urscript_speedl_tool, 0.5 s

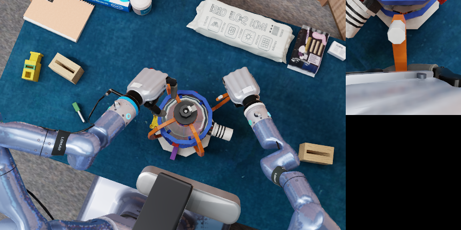R 184 1197 266, -13 99 -9, -45 2 89, 9, tips -22 91 129, -27 119 129, -29 84 76, -47 87 73, -63 88 64. L -12 1054 208, 59 69 -41, 45 14 88, 42, tips 33 77 135, 38 138 133, 36 85 76, 53 87 71, 71 91 66. Camera 1363, 0 99 17, 100 0 0

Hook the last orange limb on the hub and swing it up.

speedl(in_tool([0.063, -0.001, -0.029, 0.00, -0.38, 0.02]), a=5) # right
rq_move(255) # right
set_thumb([0.000, 0.000, 0.000]) # right
set_index([0.000, 0.000, 0.000]) # right
set_middle([0.000, 0.000, 0.000]) # right
set_ring([0.000, 0.000, 0.000]) # right
set_little([0.000, 0.000, 0.000]) # right
speedl(in_tool([0.000, 0.000, 0.000, 0.00, 0.00, 0.00]), a=5) # left
rq_move(131) # left
set_thumb([0.000, 0.000, 0.000]) # left
set_index([0.000, 0.000, 0.000]) # left
set_middle([0.000, 0.000, 0.000]) # left
set_ring([0.000, 0.000, 0.000]) # left
set_little([0.000, 0.000, 0.000]) # left
